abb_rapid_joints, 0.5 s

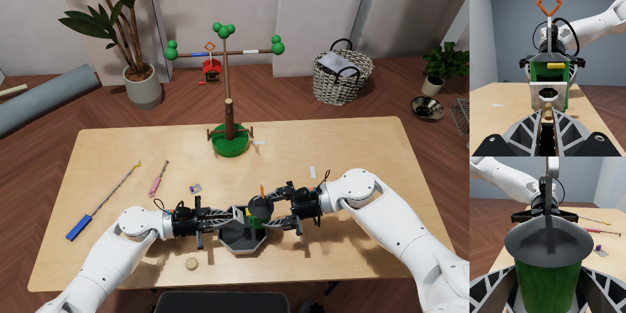R joints -46 -43 26 -72 44 -12 68, 406 -76 134, -8 94 -34, 100 9 -1, 56. L joints 71 -58 -53 -70 -38 -19 -63, 399 3 113, 11 -99 -1, -99 -11 1, 8. Camera 5 -15 974, 57 1 -82, 1 -100 -1
T_ROB_R: MoveAbsJ [-45.6,-43.0,26.0,-72.5,44.2,-11.9,67.7], vmax, fine, tool0;
T_ROB_R: g_MoveTo 55.9;
T_ROB_L: MoveAbsJ [71.3,-57.6,-53.0,-70.3,-37.8,-18.7,-63.5], vmax, fine, tool0;
T_ROB_L: g_MoveTo 8.0;

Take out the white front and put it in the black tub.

T_ROB_R: g_MoveTo 15.5;
T_ROB_L: MoveAbsJ [70.5,-59.3,-52.3,-67.6,-37.2,-20.0,-64.3], vmax, fine, tool0;
T_ROB_L: g_MoveTo 30.2;
